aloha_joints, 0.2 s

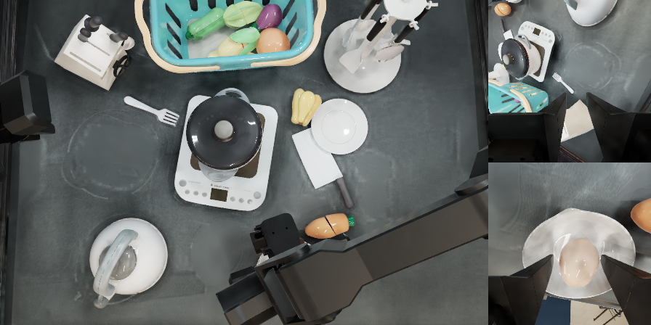R joints 22 132 108 -64 -8 99, -214 -63 23, -15 -4 -99, 28 -96 0, 60. L joints 5 50 57 -72 0 83, 11 270 183, 2 -42 -91, -17 89 -42, 25. Camera -110 9 706, 12 -1 -99, -6 -100 0
[0.090, 0.879, 0.994, -1.250, -0.006, 1.444, 0.29, 0.386, 2.304, 1.879, -1.119, -0.148, 1.724, 0.69]

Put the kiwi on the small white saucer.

[0.090, 0.879, 0.994, -1.250, -0.006, 1.444, 0.29, 0.386, 2.303, 1.884, -1.126, -0.148, 1.724, 0.69]
